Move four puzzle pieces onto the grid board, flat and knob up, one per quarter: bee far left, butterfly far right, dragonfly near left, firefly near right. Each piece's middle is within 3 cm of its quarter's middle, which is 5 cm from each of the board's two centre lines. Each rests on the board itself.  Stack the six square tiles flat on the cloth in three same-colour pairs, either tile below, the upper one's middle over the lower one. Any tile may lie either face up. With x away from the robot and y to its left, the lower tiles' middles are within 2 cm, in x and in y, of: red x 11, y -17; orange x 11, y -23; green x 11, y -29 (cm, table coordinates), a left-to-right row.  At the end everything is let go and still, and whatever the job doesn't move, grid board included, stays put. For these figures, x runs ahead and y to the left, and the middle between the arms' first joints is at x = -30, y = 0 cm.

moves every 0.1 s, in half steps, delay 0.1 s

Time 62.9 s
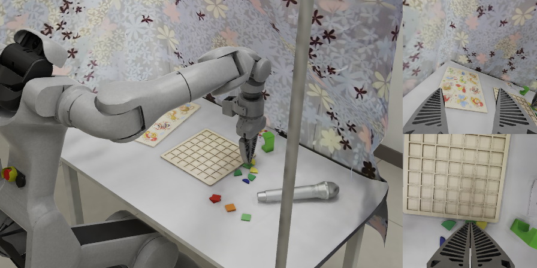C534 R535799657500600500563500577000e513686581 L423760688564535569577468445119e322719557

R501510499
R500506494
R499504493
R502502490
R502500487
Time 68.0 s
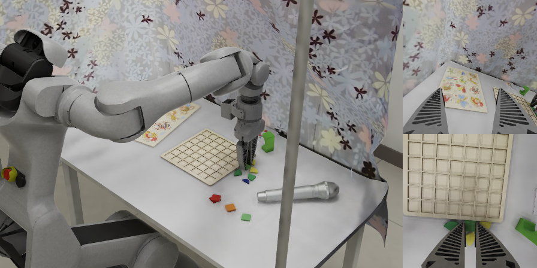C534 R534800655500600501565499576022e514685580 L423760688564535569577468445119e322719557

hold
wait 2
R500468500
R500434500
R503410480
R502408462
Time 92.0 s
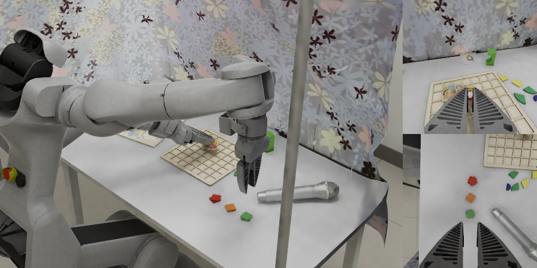C534 R530774595500600501565500576031e519662518 L509790676571557541551499414010e369758636

L543494489
L530504496501502499490
L527514499
L525518498
L520512497501502499490
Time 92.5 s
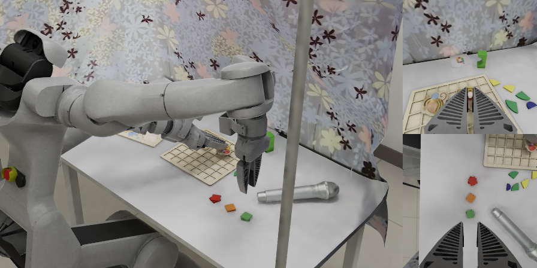C534 R530774595500600501565500576031e519662518 L519793672572557539548499412010e377756639

L518508496e506496511
L514508500
L511506500
L510504502
L510504499
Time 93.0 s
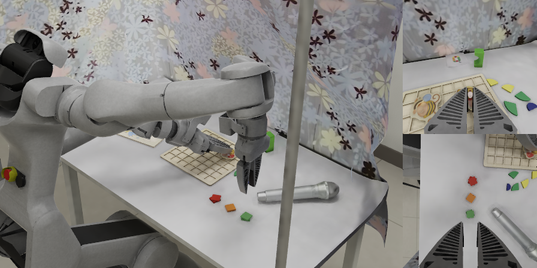C534 R530774595500600501565500576031e519662518 L522796671573557538547499412010e378756640

L510502499
L507502502
L504502504
hold
hold
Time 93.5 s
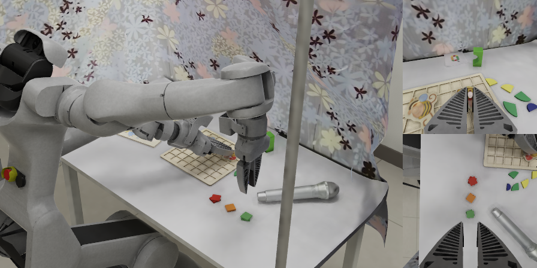C534 R530774595500600501565500576031e519662518 L523797670573557538547499412010e379755640

hold
hold
hold
hold
L500500500500502500520
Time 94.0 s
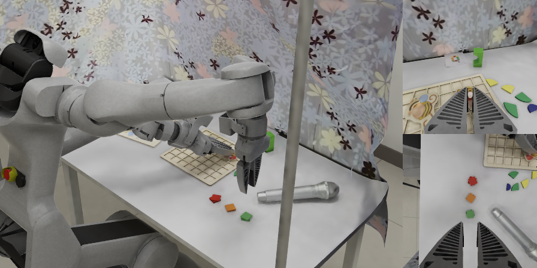C534 R530774595500600501565500576031e519662518 L524797671573557538547499412010e379755640

L500500500500502500520
L500498500500500500517
hold
hold
hold
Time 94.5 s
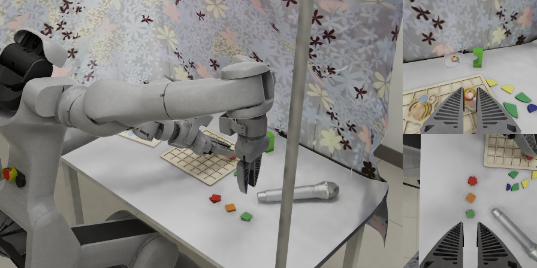C534 R530774595500600501565500576031e519662518 L524797671573557538547499412028e379755640

hold
L476472512500498500500
L454440525500494500500
L442454532500492500500
L439482529499492501500
L436496535499492501500
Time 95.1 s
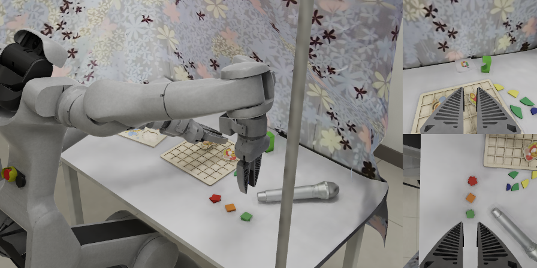C534 R530774595500600501565500576031e519662518 L515787677572556542551499414028e375756639

L456500521
L454504522499496501500
L444506532499494501500
L436506537499492501500
L456510521
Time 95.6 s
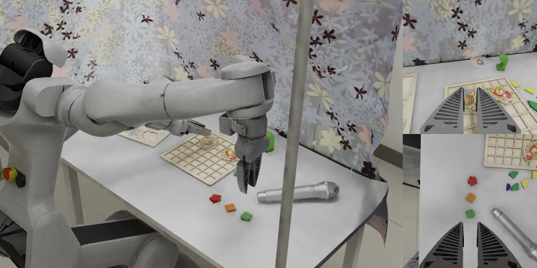C534 R530774595500600501565500576031e519662518 L502786686569556546556499417028e366757639

L456508521499496501500e462494509
L447506529500492500500e453492509
L437502544503490500500
L456504526
L457504525497494500500
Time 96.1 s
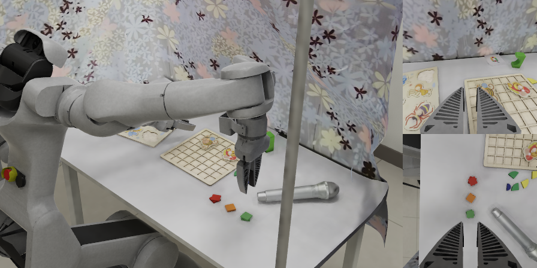C534 R530774595500600501565500576031e519662518 L490787694565556551561500421028e355756639

L447502532497492500500
L439504537500492500500
L457508519e460488505
L457506522497496500500
L446502536500492500500
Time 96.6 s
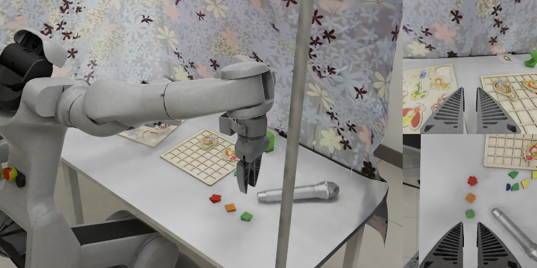C534 R530774595500600501565500576031e519662518 L478787702563556554565500424028e346754639

L439504540500490500500
L460506522
L460508522497496500500
L449508530499494499500e458482499
L443510536500492500500e453480498
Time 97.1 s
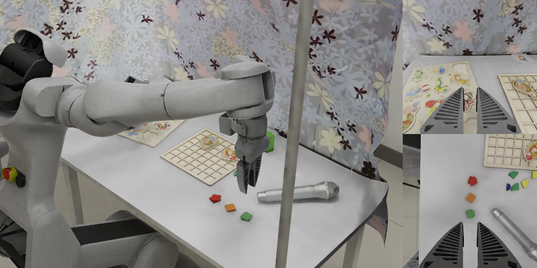C534 R530774595500600501565500576031e519662518 L465787712559556558570500429028e338752637

L459510524
L467512518499496499500
L469514517499494499500
L469516517
L474514517
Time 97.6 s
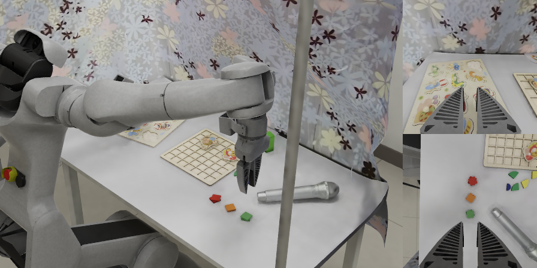C534 R530774595500600501565500576031e519662518 L455789718556556561574499432028e331749636

L479510515500496500500
L481508512
L484506510
L487506510
L489506508501498501500
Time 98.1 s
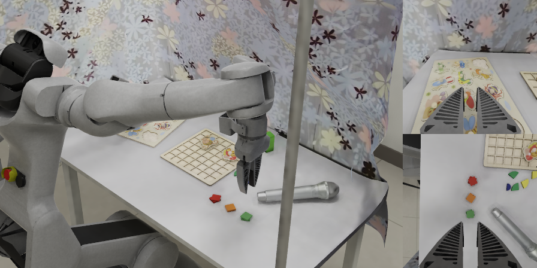C534 R530774595500600501565500576031e519662518 L451791720555557561575499434028e328747635

L487504510
L489504508
L489504508
L494504506
L496502504
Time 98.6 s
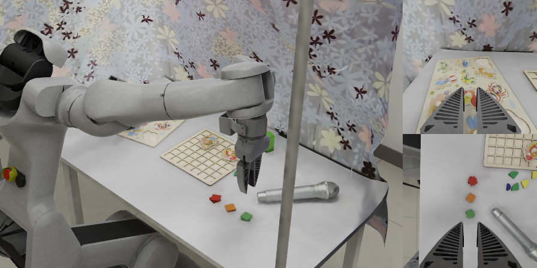C534 R530774595500600501565500576031e519662518 L449792722554557562575500434028e327747635

hold
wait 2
L506506509
L508514514500498500500
L514514514
L513508513
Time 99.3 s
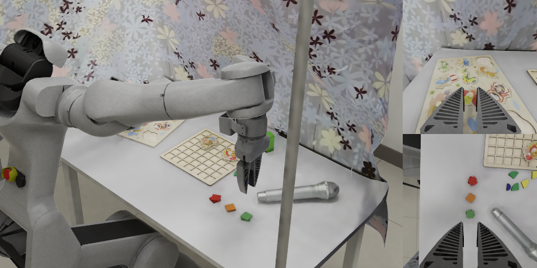C534 R530774595500600501565500576031e519662518 L449794723554557562576500435028e328747636

L510504507
L506504503
L504508501
L503510500
L503512500
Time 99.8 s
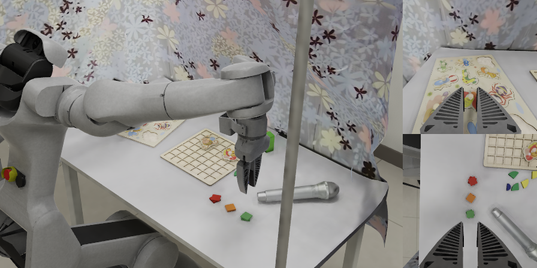C534 R530774595500600501565500576031e519662518 L451796725554557563576500435028e329747637

L501510499
L501510499
L501506499
hold
hold
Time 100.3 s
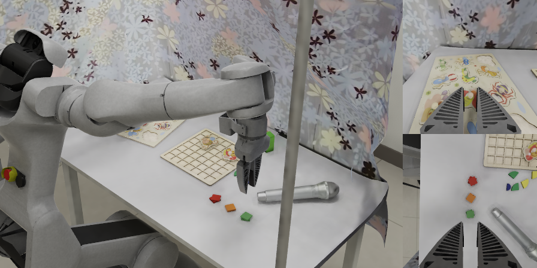C534 R530774595500600501565500576031e519662518 L451798725554557563576500435028e329747637

hold
L500500500500500500477
L499500499500500500477
L499500499500500500492
hold
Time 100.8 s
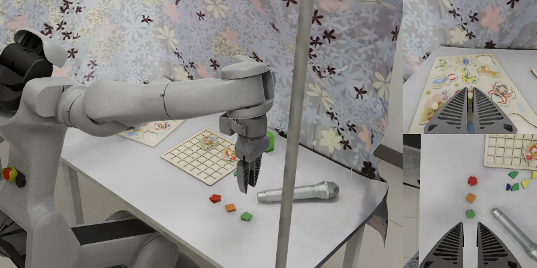C534 R530774595500600501565500576031e519662518 L451798725554556563576500435010e329747637

hold
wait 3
L503472497500502500490
L506446494
L526450472499506499490
L543470450499510499490
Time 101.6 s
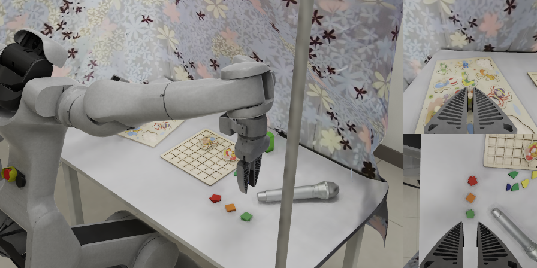C534 R530774595500600501565500576031e519662518 L452792724554557562575500434010e329748637

L547482440499512499490
L547490440500510500490
L549496441500510500490
L547496443500510500490
L527494468
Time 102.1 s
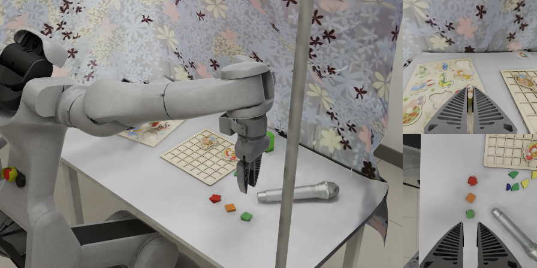C534 R530774595500600501565500576031e519662518 L463789709560557556569499427010e333750637

L529494466501506499490
L539496454501508499490
L549496444500508500490
L532492469
L530492468501506499490
